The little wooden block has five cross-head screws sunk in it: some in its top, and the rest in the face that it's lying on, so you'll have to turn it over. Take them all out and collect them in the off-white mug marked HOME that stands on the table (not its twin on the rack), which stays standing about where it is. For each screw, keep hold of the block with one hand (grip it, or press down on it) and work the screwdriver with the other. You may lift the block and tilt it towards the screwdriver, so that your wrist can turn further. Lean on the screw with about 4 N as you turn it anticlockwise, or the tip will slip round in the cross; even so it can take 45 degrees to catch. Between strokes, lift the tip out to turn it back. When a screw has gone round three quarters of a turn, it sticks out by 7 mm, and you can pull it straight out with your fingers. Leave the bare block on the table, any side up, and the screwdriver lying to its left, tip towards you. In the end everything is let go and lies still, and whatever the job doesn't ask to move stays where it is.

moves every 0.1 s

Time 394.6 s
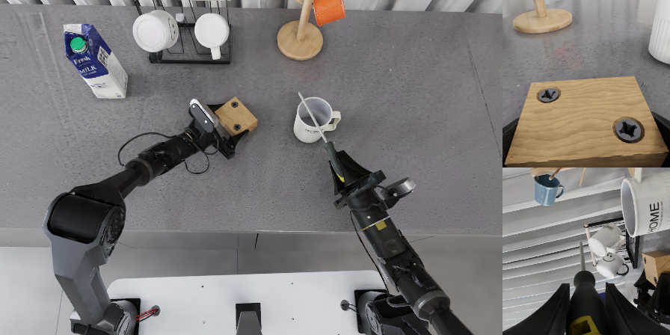C571 R545656307457499590482598492027 L490693346572534560564502423088

L499464502515497517490
L498447501524497527490
L493433497531497539490
L492424492534498545490
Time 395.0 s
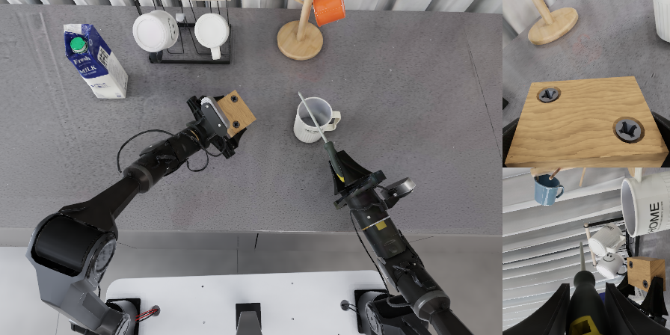C571 R545656307457499590482598492027 L488682345557545569555542428088

R494500498500498500490 L488425487532500550490
R487500495500495500490 L485434484527501551490
R489500496500496500490 L488454487517501536490
R477500490500491500490 L486464482511504539490
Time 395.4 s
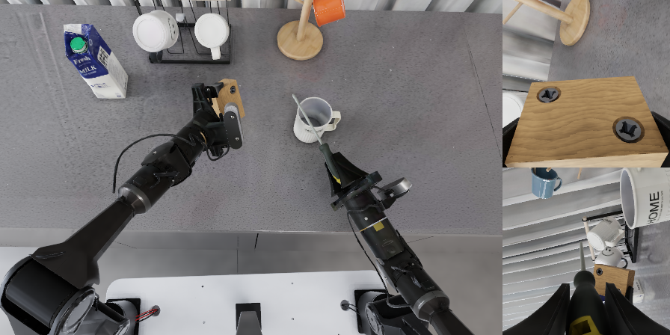C571 R542656306454499589482598491027 L484664341534550580518580443088

R464500483500486500490 L484467475506506544490
R451501473500480501490 L484470471503508545490
R446501467499477501490 L486473472501509540490
R454501469499480501490 L489480480500508528490
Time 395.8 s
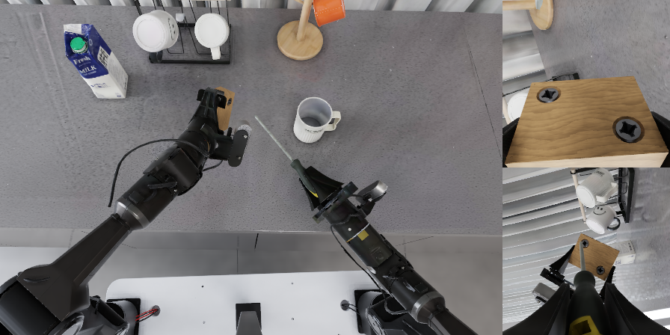C571 R527657297436500577484598487027 L480657332516562577474578442088

R463500472499483501490 L492485486500506520490
R474499480500488501490 L494488492501504512490
R482499485500492501490 L496488496502503508490
R488499490500495501490 L497489500503501505490
